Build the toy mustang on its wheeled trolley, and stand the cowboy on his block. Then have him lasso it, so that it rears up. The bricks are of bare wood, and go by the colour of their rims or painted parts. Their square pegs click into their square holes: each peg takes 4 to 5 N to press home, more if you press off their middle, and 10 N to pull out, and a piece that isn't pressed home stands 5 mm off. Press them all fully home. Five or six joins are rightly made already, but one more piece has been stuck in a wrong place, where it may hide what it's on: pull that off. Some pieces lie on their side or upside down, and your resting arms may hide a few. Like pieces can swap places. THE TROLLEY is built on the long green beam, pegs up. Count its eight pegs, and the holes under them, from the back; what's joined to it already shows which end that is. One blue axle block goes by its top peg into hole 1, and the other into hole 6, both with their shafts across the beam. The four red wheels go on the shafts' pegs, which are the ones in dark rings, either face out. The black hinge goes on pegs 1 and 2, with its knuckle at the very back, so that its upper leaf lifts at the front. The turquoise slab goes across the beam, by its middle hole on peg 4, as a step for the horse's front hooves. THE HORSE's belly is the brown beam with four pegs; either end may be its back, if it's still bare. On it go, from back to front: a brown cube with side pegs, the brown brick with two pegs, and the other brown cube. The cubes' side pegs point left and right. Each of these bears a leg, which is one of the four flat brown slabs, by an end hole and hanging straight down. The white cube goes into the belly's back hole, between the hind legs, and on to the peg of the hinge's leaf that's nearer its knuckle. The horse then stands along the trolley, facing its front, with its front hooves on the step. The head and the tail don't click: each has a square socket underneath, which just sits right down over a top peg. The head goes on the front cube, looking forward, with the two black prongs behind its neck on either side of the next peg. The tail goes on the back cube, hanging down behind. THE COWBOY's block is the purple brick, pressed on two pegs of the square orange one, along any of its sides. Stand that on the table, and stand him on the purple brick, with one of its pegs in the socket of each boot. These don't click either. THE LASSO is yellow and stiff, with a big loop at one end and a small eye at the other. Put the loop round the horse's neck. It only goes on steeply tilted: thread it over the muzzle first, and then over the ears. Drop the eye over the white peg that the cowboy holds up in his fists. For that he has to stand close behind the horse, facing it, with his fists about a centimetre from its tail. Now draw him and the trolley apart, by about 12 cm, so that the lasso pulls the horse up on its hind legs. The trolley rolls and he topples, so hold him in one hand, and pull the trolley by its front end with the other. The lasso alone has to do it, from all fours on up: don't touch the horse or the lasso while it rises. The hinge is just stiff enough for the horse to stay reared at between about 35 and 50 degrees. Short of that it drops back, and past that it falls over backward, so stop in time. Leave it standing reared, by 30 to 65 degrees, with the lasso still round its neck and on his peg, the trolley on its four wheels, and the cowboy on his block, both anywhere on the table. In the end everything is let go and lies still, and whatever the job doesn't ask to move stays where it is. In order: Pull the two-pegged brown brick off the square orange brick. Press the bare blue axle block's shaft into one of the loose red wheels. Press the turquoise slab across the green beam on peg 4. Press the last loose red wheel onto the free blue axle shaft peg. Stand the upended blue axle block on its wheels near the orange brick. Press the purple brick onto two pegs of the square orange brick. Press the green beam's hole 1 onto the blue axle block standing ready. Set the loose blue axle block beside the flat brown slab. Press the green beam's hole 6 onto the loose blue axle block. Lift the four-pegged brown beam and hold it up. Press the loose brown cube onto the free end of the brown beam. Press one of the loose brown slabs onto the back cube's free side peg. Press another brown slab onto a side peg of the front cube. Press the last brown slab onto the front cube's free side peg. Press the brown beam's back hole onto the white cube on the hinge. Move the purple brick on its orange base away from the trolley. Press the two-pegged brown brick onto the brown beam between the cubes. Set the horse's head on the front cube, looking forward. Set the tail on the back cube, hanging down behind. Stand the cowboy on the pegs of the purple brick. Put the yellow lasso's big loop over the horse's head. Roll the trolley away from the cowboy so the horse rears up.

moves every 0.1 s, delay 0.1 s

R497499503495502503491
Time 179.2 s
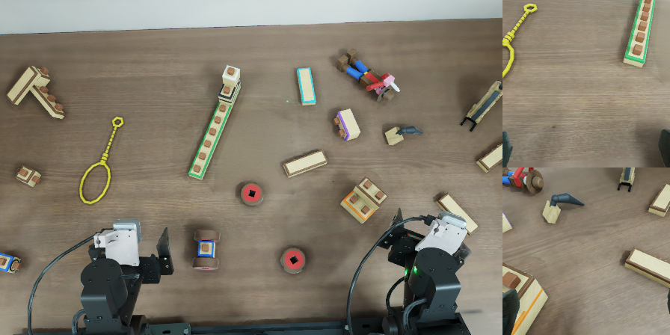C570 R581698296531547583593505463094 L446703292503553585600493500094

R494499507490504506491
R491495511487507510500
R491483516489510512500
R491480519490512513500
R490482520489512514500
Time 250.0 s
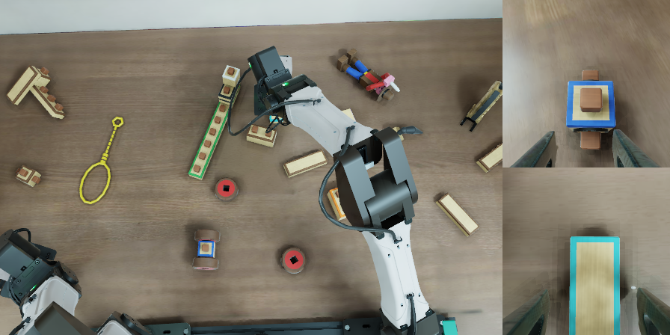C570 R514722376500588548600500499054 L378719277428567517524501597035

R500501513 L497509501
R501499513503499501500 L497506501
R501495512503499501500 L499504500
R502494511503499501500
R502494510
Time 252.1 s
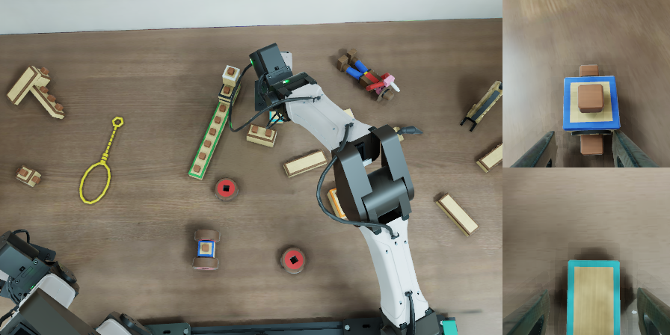C570 R514723379500587550600501499054 L377722277429568517524502597035

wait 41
R501501499 L501503501
R502502499 L503505502
R502502499 L504506502500500499500
R502503499500501499500 L506507500500499498500
R502504499 L507507501
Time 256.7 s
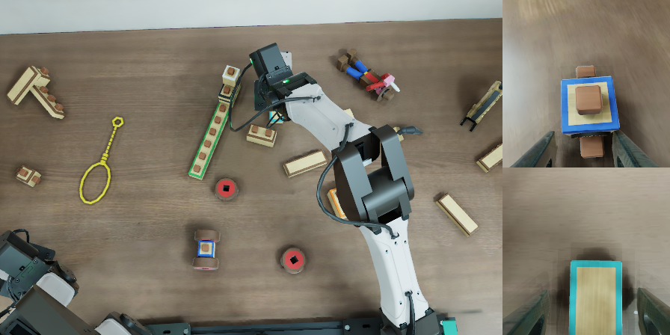C570 R513723379499587550600501500054 L376722277429568517524502597035

R502504499 L506506501
R502503499 L505505500
R502503499 L505504498
R502502499 L505503498
R502502499 L505503498
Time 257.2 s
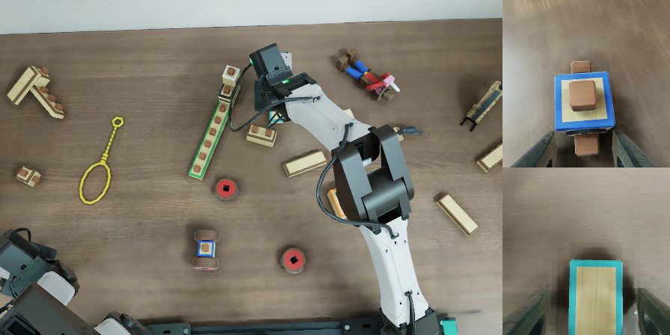C570 R513723379500587550600501500054 L377723278429569517524501597035

R502502499 L505503498
R502502499 L505503498
R502502499 L505503498
R502502499 L505503498
R502503499 L504503498
R503503498 L504503497
R503503498 L503503496
R502504497 L503503496
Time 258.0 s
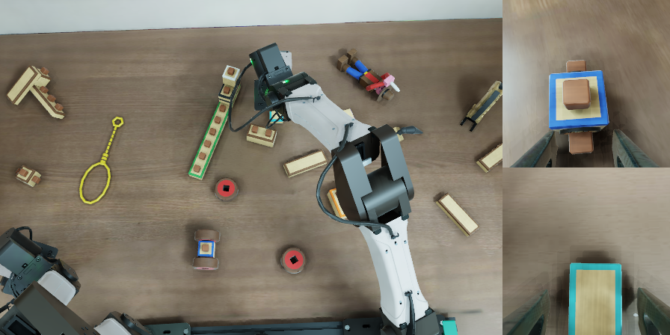C570 R514723380500586551600501499054 L377723279429568518524500597035

R502504497 L503503496
R502504497 L503503496
R502504497 L503503496
R502504497 L503503496
R502504497 L503503496
R502503498 L502502497
R501501499 L501501498
hold
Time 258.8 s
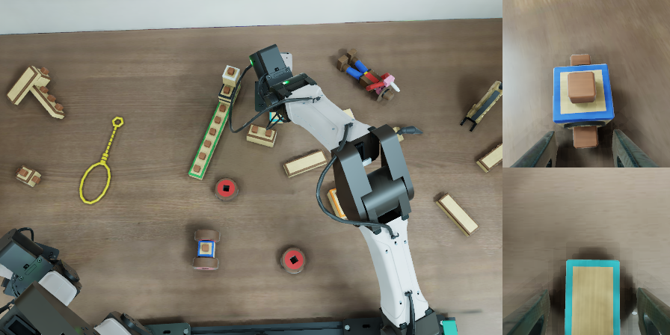C570 R514723379500586550600500499054 L378723278429569517524501597035

hold
R500500499499500500460 L501500499500500500465
R500500499499500500460 L501500499500500499465
R500500500499500500468 L500500499501500500488
R500500500499500500470 L500500500501500500488
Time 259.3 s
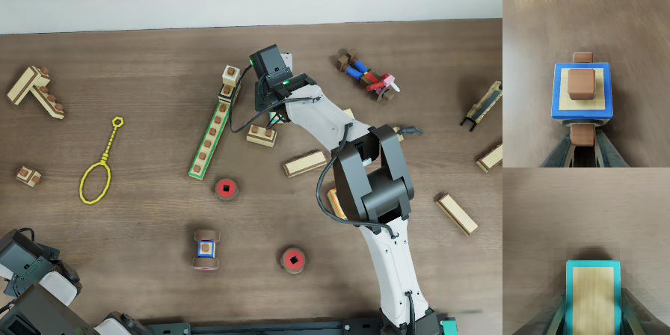C570 R514723379500586550600500499030 L378724277430569516524501597012

R500500500500500500470 L500500500501500500488
R500500500500500500470
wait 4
R498483501501499501490
R497466502502499501490
R495449504503498502490
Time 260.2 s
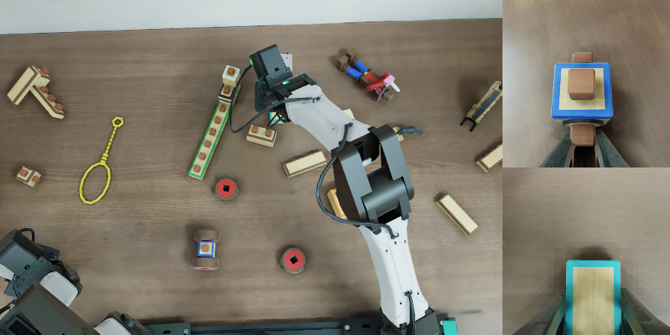C570 R514723379501587549600499499030 L378724277429569517524501597012

R493432508506497504490
R486412510509493505490
R485418511511493506490
R486430512512494507490
R486427505509491506490
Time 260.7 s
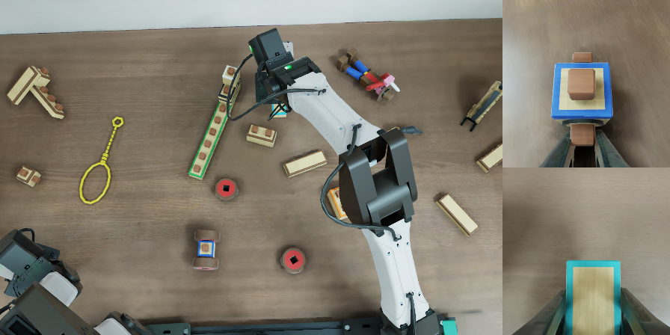C570 R514710379501587549600498502030 L378724277429569517524501597012

R481423498506486504490
R481429500507487505490
R475422499509484506490
R472439490506479504490
R467450487506473504490
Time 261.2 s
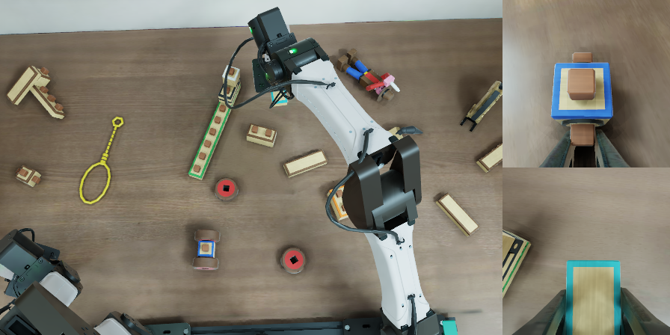C570 R512698377496588547599497513030 L378724277429569517524501597012

R465464483505470504490
R466472480503469504490
R467477478502468503490
R467480477502468503490
R466479476503468504490
